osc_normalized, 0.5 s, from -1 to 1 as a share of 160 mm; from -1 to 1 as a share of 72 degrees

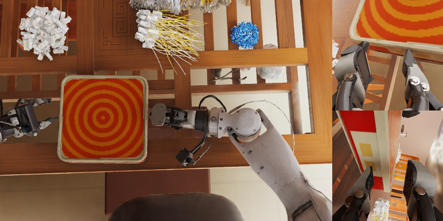R 406 28 57, 13 98 -17, 2 17 99, 41. L 430 309 58, 43 -80 -43, -88 -26 -38, 41. Camera 188 2 1223, 20 0 -98, -2 -100 0

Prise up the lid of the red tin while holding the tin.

[-0.001, 0.081, -0.002, 0.000, 0.000, 0.000, 0.33, -0.004, -0.082, 0.000, -0.001, 0.000, 0.000, 0.33]
